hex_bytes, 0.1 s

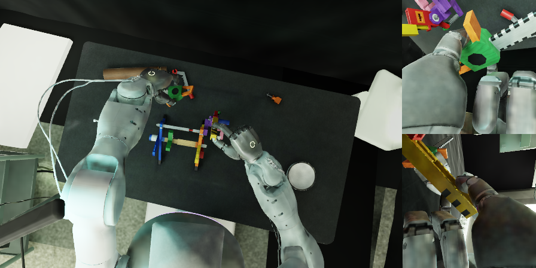R 36 1024 54, -81 42 41, -12 57 -81, 16, tips -46 -84 196, -44 -107 196, -27 -79 96, -7 -82 91, 12 -87 82. L -97 1066 181, 25 94 -24, 4 24 97, 41, tips -54 70 196, -54 124 197, -26 78 96, -7 82 92, 11 86 82. Camera 1287, 0 100 4, 100 0 0

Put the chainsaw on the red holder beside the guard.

80F80580D800800800FFF800800800800800800800800800800800800800800800800800800800800800FFF800800800800800800800800800800800800800800800
